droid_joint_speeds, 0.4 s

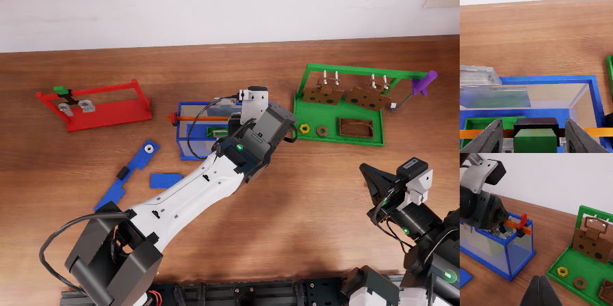R joints -38 33 29 -25 -65 -27, 233 -238 253, 85 48 -21, 49 -87 0, 0. L joints -47 106 77 -18 -33 -29, 404 -30 161, 78 -3 -62, -5 -100 -1, 42. Camera 72 27 797, 35 -1 -94, -4 -100 0

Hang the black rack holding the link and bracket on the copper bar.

[0.00, 0.00, 0.00, 0.00, 0.00, 0.00, 1.00, -0.09, -0.22, 0.22, -0.45, -0.09, -0.09, 0.54]
